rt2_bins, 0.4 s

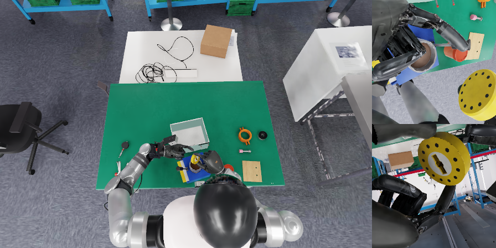R 308 5 283, 54 72 -43, 47 17 87, 56, tips 36 124 124, 46 157 149, 30 99 79, 7 105 80, -18 110 73. L 346 60 286, -71 -66 23, -40 65 64, 86, tips 93 -90 128, 95 -163 139, 48 -91 76, 27 -99 79, 11 -103 74. Camera 51 53 1287, 42 0 -91, -4 -100 -2

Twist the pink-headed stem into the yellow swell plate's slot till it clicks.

0 129 134 131 129 125 131 227 128 128 128 128 128 128 128 128 128 128 128 128 128 128 128 128 128 128 128 128 128 25 128 128 128 128 128 128 128 128 128 128 128 128 128 128 128
